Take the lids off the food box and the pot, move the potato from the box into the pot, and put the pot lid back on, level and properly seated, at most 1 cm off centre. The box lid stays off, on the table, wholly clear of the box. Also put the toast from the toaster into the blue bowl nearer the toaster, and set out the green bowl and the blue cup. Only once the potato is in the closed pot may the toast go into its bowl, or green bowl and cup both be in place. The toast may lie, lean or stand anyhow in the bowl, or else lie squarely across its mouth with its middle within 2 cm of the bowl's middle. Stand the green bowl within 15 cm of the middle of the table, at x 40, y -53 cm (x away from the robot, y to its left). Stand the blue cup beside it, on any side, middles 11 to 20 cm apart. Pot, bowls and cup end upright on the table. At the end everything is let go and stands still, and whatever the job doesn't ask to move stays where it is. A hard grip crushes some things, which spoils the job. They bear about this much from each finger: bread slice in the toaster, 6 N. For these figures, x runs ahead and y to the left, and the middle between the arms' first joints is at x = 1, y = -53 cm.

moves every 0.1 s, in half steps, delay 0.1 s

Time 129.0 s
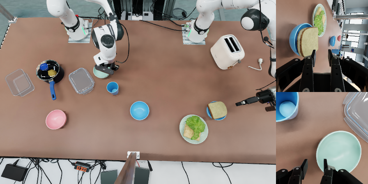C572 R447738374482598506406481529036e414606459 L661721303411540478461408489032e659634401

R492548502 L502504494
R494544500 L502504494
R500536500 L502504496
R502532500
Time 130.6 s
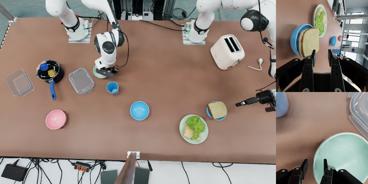C572 R445751374481598505406480529036e420611457 L661722303411541478461409489032e659634400

hold
hold
hold
hold
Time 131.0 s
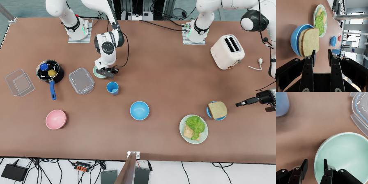C572 R445752374482598506406481529036e420612457 L661722303411541478461409489032e659634400

hold
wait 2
R500498500500500500464
R500498500500500500464
R500498500500500500466
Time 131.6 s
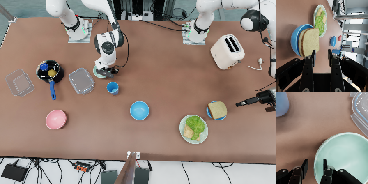C572 R445752374482598506406481529026e421612457 L661722303411541477461409489032e659634400

R500498500500500500483
R500498500500500500495
R500498500500500500495
R500498500500500500495
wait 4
R512460500
R524422497
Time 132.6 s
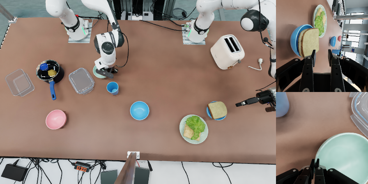C572 R445751374482598505406481529005e420612457 L661722303411540477461409490032e659635400

R552424497
R576440496
R586464496
R588482492
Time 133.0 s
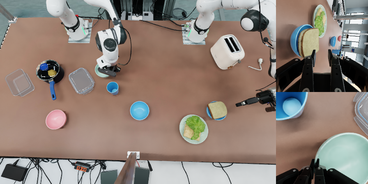C572 R453743373484599505405484528005e420611459 L661722303411540477461409490032e660635400

R588496486500502506495
R585506478498504508495
R587512472498504508495
R591516472500506508495e547560463
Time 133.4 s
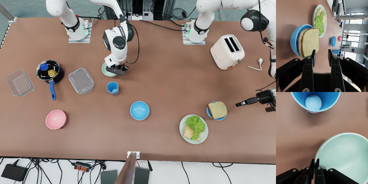C572 R467740373485599505405484527005e423614459 L661722303411540477461409490032e660635400

R593516472502506506495e545562459
R595516472502506504495
R589514472502506504495
R581514474500506504495
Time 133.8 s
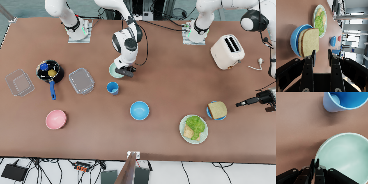C572 R480742370484599504405483527005e429621455 L661722303411540477461409490032e660634400

R566514480500506504495
R548524485502506504495
R532532489502506504495
R522534489502508502495
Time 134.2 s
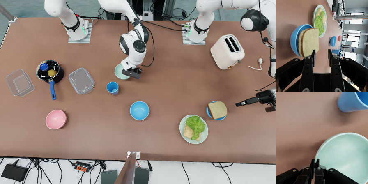C572 R490743368483599504405483526005e433628453 L661722303411540477461409489032e659634400

R514532490502508502495
R512524492502508502495
R510520494502506502495
R508520494502506500495
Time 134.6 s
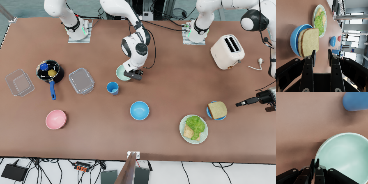C572 R491748367483598504405482526005e435631451 L661722303411540477461408489032e659634400

R506520496502508500495
R506520496502508500495
R506518494502506500495
R506514492500506500495
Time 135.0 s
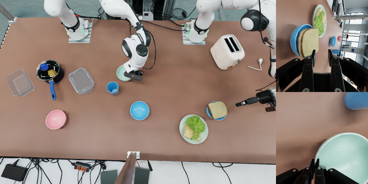C572 R491750368482598505405482526005e436633451 L661722303411540477461408489032e659634400

R508510492500506500495
R508508492500506500495
R508506492500506500495
R506506494500506500495
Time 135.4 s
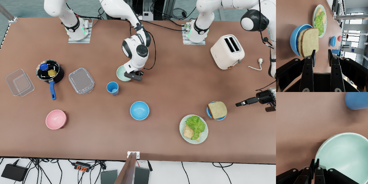C572 R492751368482598505405481526005e436633451 L661722303411540477461408489032e659634400

R504506494500506500495
R502504496
hold
hold
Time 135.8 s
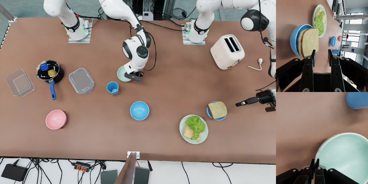C572 R492751367483598505406482529005e436634449 L661722303411540477461408489032e659634400

hold
R498498502
R496498502
R496498502
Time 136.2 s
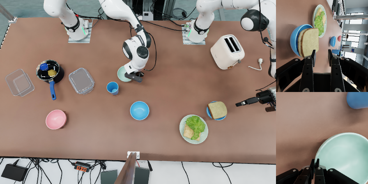C572 R493752367483598505406482529005e436635449 L661722303411540477461408489032e659634400

R496498502
R496498502
R496498500
R496498500
R496498500
R496498500500500500525
R496498500500500500525
R496498500500500500525
R496498500500500500511
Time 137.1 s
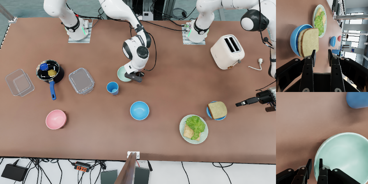C572 R493752367483598505406482529025e436634449 L661722303411540477461408489032e659634400

R496498500
R496498500
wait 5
R506464500
R512428498
R518394498
R524372499
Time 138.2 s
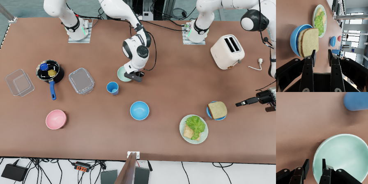C572 R492748366482598505406481529031e435633449 L661722303411540477461408490032e659634400

R520366502
R516370502
R512412502
R510454502
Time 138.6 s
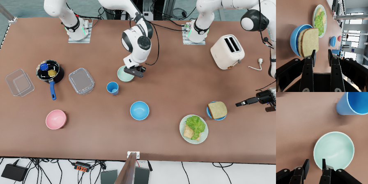C572 R494728366483598506406482529031e431626450 L661722303411540477461408490032e659634400

R508488502
R508504502
R508508500
R508508500
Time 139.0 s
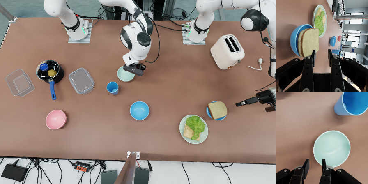C572 R494724366483598506406482529031e430624450 L661722303411540477461408490032e659634400

R508508500
R506506498
R506504496
R506500494
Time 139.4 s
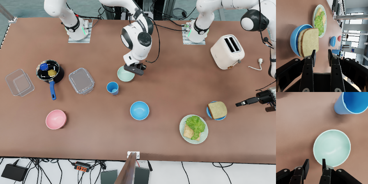C572 R494725367483598506406481529031e430625451 L661722303411540477461408490032e659634400

R506498492
R504496494
R502498494
R500498494
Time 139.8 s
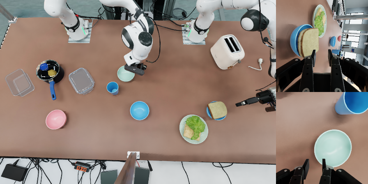C572 R495725367483598506406482529031e431625451 L661722303411540477461408490032e659634400

R498500496
R498502496
hold
hold
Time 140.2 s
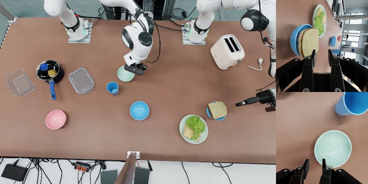C572 R495724366483598505406482529031e431625450 L661722303411540477461408490032e659634400

hold
hold
hold
hold
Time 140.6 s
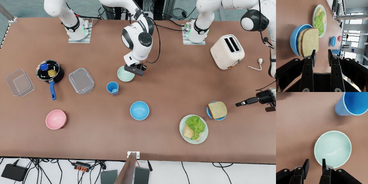C572 R495725366482598505406482529031e431625450 L661722303411540477461408490032e659634400

hold
hold
hold
hold
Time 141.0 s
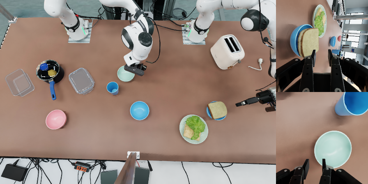C572 R495725366482598505406482529031e431625450 L661722303411540477461408490032e659634400

hold
hold
hold
hold
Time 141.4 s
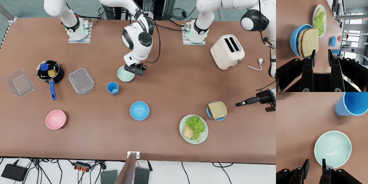C572 R495725366482598505406482529031e431625450 L661722303411540477461408490032e659634400

done
